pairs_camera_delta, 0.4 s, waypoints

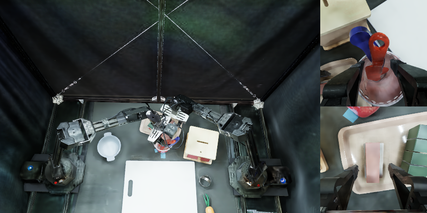R 60 98 1283, -12 59 80, -89 -43 18, 57. L 39 172 1137, 47 68 56, -54 72 -43, 40. Camera 1225, 2 -44 -90

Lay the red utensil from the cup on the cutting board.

R: position x=+0 y=+0 z=+0 rotation rx=-0.3 ry=-0.2 rz=-0.3 grip=+1 | L: position x=+2 y=+1 z=-2 rotation rx=+0.6 ry=+1.0 rz=+0.0 grip=-19
